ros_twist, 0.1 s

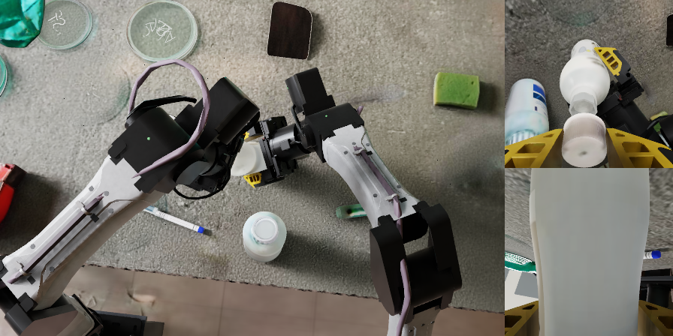R 334 26 100, -16 73 -66, -89 -39 -21, 56. L 287 53 259, 28 -16 -95, 91 -27 32, 28. Camera 53 -19 1049, 27 3 -96, 12 -99 0

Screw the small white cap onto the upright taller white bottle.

right_twist: {linear: {x: 0.005, y: 0.002, z: 0.009}, angular: {x: 0.05, y: -0.04, z: -0.02}}
right_gripper: {position: 0.042}
left_twist: {linear: {x: 0.000, y: 0.000, z: 0.000}, angular: {x: 0.00, y: 0.00, z: 0.00}}
left_gripper: {position: 0.014}
